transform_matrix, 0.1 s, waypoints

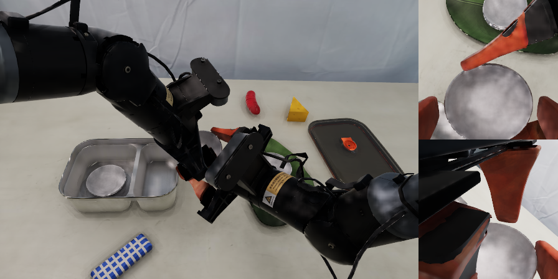R 302 -2 144, 68 70 -21, 72 -57 40, 78. L 306 9 155, 32 -37 -87, -88 -46 -13, 87. Camera -7 -6 485, 71 -1 -70, 1 -100 2
right matrix: -0.158 0.720 0.676 0.302 0.423 -0.570 0.705 -0.002 0.892 0.397 -0.214 0.144; gripper: 0.078
left matrix: 0.355 -0.878 0.320 0.306 -0.808 -0.461 -0.367 0.009 0.470 -0.128 -0.873 0.155; gripper: 0.087

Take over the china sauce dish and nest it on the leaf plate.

right matrix: -0.147 0.722 0.676 0.302 0.420 -0.573 0.704 -0.002 0.895 0.388 -0.219 0.145; gripper: 0.065
left matrix: 0.366 -0.877 0.311 0.308 -0.806 -0.466 -0.366 0.021 0.466 -0.117 -0.877 0.166; gripper: 0.086
